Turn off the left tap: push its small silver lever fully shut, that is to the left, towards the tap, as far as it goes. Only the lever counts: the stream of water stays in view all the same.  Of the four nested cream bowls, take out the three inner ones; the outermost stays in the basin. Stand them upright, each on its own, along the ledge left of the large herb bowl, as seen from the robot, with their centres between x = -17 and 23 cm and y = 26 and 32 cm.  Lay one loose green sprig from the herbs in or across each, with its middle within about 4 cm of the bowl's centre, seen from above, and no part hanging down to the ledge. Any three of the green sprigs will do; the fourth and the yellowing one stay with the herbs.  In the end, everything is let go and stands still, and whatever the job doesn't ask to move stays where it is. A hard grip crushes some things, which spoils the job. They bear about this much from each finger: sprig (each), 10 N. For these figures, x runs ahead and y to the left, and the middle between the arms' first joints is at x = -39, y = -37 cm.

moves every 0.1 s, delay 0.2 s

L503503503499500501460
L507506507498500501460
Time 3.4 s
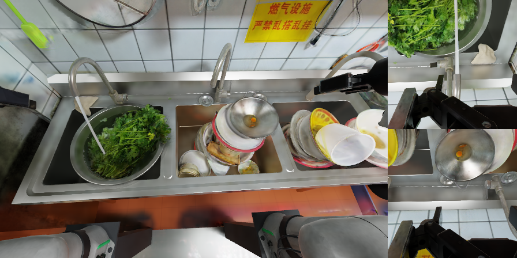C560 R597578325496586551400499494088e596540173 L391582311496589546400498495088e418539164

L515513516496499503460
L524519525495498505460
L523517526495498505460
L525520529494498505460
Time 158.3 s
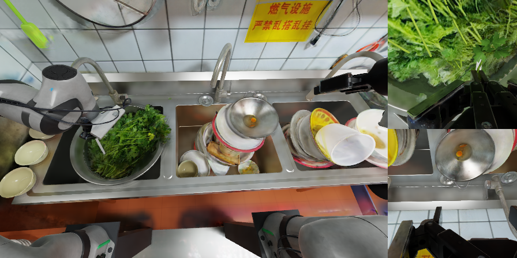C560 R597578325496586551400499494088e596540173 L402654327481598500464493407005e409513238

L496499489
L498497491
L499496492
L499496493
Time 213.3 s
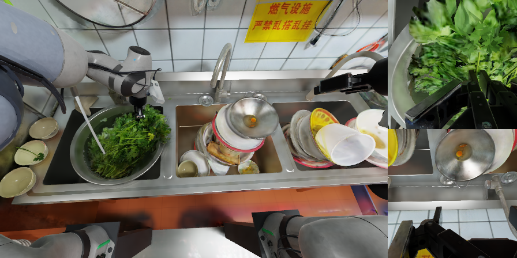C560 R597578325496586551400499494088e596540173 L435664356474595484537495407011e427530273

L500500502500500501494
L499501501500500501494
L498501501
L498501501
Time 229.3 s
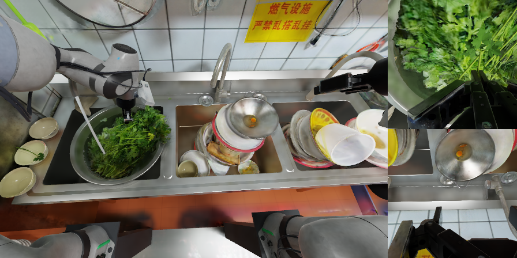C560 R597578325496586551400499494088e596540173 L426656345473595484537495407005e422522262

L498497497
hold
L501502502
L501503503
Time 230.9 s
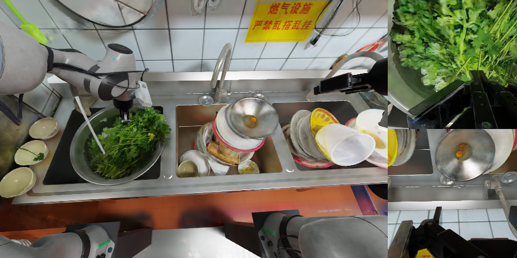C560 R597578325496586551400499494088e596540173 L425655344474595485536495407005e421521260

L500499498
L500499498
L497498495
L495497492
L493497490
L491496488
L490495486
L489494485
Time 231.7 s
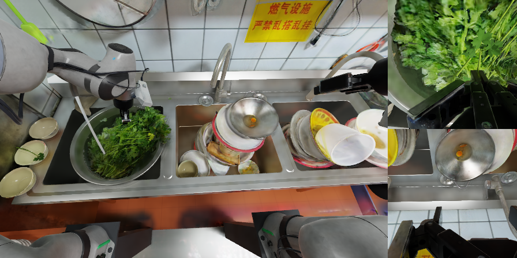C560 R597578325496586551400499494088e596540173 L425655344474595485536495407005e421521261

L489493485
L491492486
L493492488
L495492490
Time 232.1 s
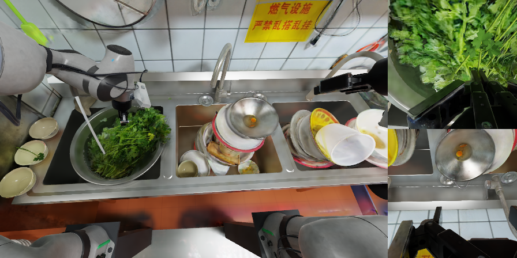C560 R597578325496586551400499494088e596540173 L423655342473595484537495407005e421520260

L496493491
L496494491
L496494492
L497495495
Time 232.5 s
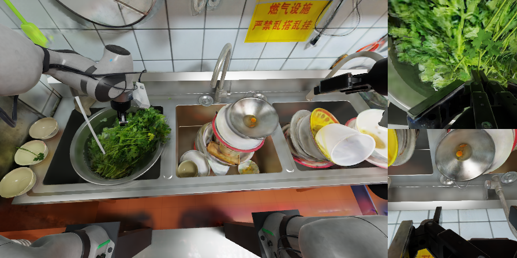C560 R597578325496586551400499494088e596540173 L422655341473595484537495407005e420520258

L498497498
hold
L501502502
L501503503
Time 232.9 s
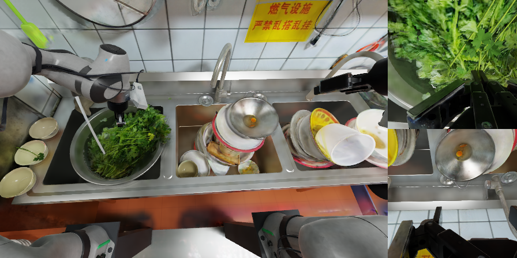C560 R597578325496586551400499494088e596540173 L421653339474595484537495407005e419518256

L501503503
L501503502
L501503502
L501503502
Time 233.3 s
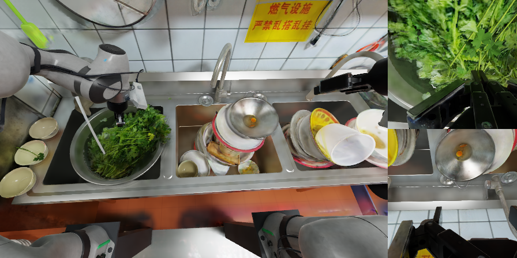C560 R597578325496586551400499494088e596540173 L421653339474595485536495407005e419518256

L501503502
L501503502
L501503502
L501502502
L501500502
L501499502
L501498502
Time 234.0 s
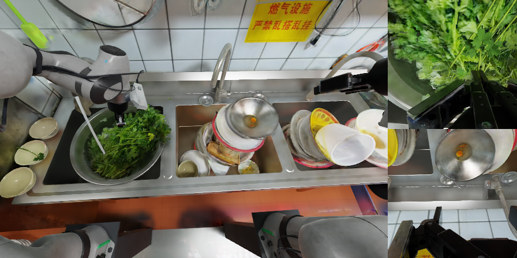C560 R597578325496586551400499494088e596540173 L421654339474595485536495407005e419519256

L501499502
hold
hold
hold
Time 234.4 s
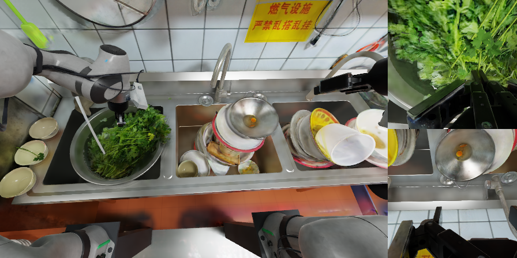C560 R597578325496586551400499494088e596540173 L421653340474595485536495407005e419519257

L497499496
L495498493
L493497491
L491496489
L489496487
L488495485
L488494485
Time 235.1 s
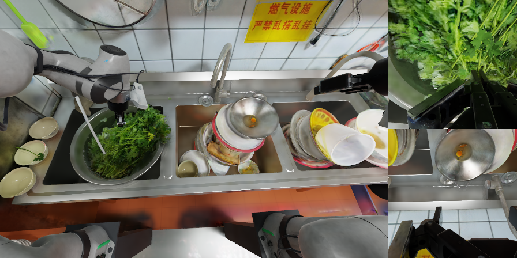C560 R597578325496586551400499494088e596540173 L421654340473595485536495407005e419519257

L491493487
L493492488
L495492489
L495492490
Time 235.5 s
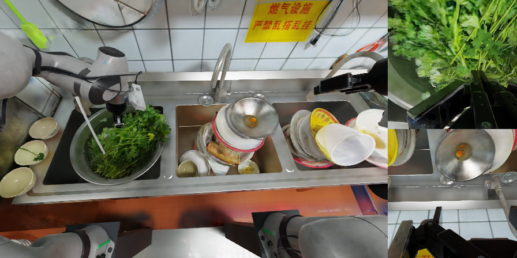C560 R597578325496586551400499494088e596540173 L419654339473595484537495407005e419519257

L495492490
L495493490
L495493491
L497494493
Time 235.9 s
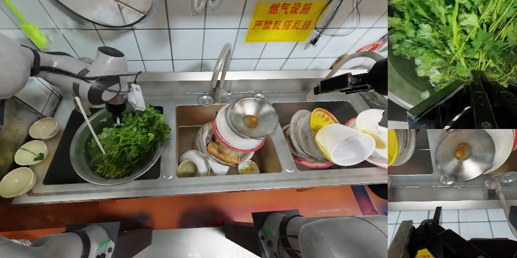C560 R597578325496586551400499494088e596540173 L419654338473595484537495407005e418518256

L498497497
hold
L501502502
L501503503
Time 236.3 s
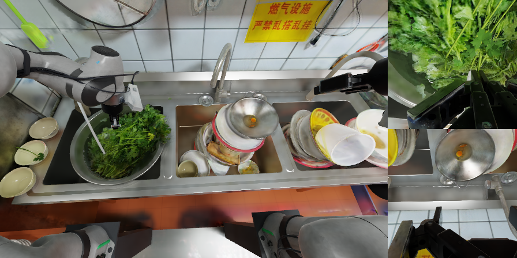C560 R597578325496586551400499494088e596540173 L417652335474595484537495407005e417517252

L501503503
L501503504
L501503503
L501503503
L501503503
L501503502
L501503502
L501501502
L501500503
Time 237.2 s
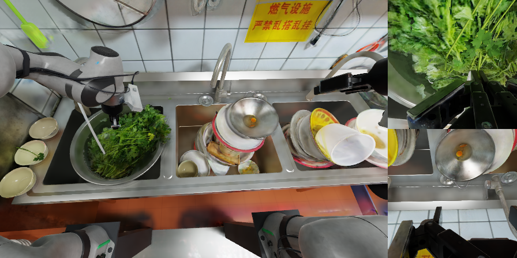C560 R597578325496586551400499494088e596540173 L418652335474595485536495407005e417517252

L501499503
L500499502
hold
hold
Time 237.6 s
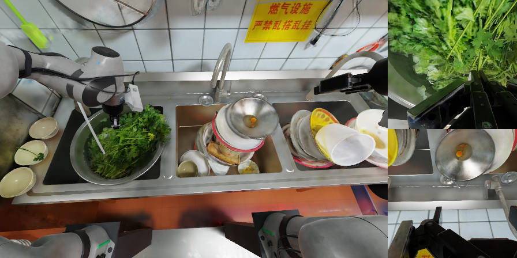C560 R597578325496586551400499494088e596540173 L418653336474595485536495407005e417517253

L497499496
L494498494
L492498492
L490497490
L489497488
L488496486
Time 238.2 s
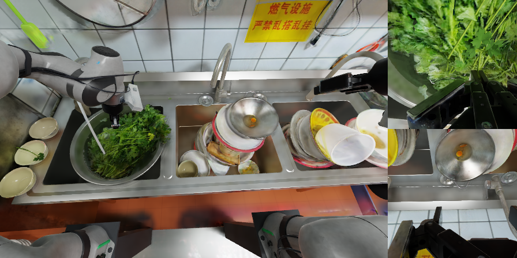C560 R597578325496586551400499494088e596540173 L417652336473595485536495407005e417517253

L489495486
L492494487
L494493488
L496493489
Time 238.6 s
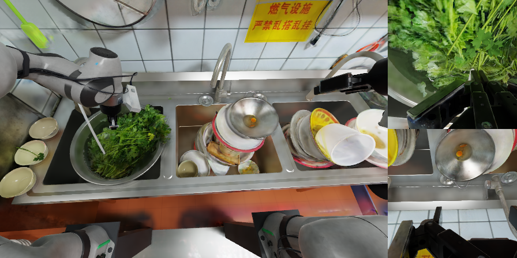C560 R597578325496586551400499494088e596540173 L415653335473595484537495407005e417517253

L496493490
L496493490
L497493490
L497493491
L498495494
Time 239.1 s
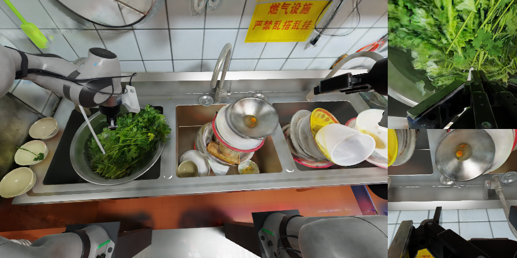C560 R597578325496586551400499494088e596540173 L414653335473595484537495407005e416517252

L499497497
hold
L501502502
L501503503
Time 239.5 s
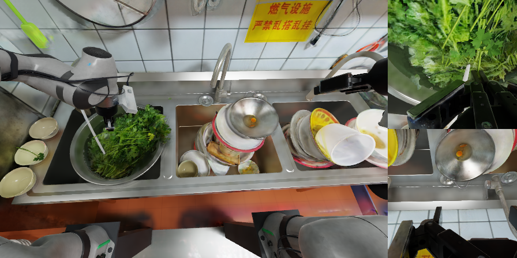C560 R597578325496586551400499494088e596540173 L413651332474595485537495407005e415516249

L501503503
L501503503
L501503503
L501503502
L501503502
L500503502
L500503502
L500501502
L500500502
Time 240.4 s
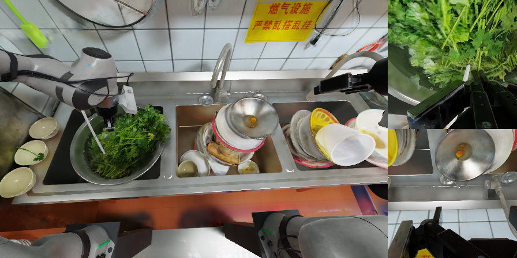C560 R597578325496586551400499494088e596540173 L413651332474595485536495407005e415516249

L500499503
L500498502
hold
hold
